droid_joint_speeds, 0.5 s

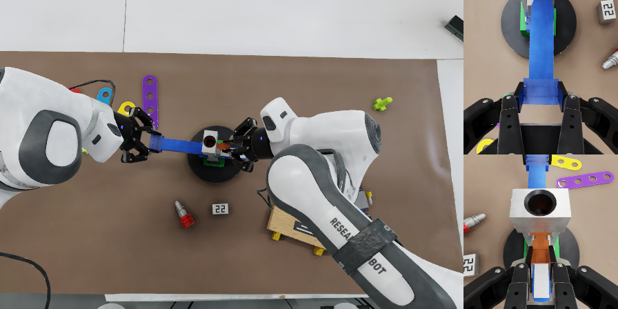R joints 16 16 12 -108 51 138 -90, 575 7 162, 7 67 -74, 99 -11 -1, 21. L joints -32 13 19 -107 -32 117 100, 590 206 142, -4 -41 -91, -100 9 0, 47. Camera 459 9 765, 16 -2 -99, 0 -100 2

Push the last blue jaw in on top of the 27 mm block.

[0.00, 0.00, 0.00, 0.00, 0.00, 0.00, 0.00, 1.00, -0.01, 0.00, -0.01, -0.01, 0.00, 0.02, -0.01, 0.92]
